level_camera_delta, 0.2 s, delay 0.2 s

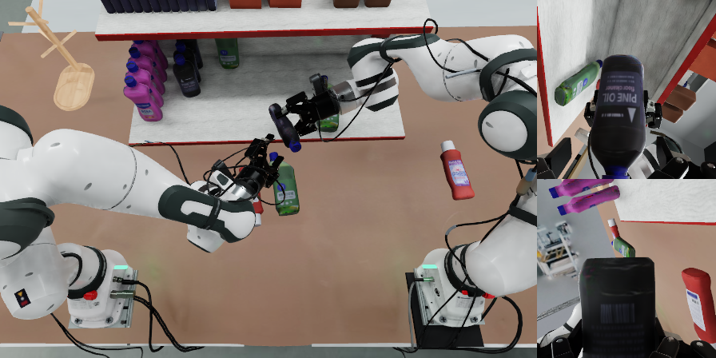R 34 844 506, -92 24 -32, 33 90 -28, 71. L 21 824 424, 54 10 83, -31 -90 31, 88. Camera 1044, 0 93 36, 100 0 0

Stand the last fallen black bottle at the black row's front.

R501506505496498498460 L500500500500500500501
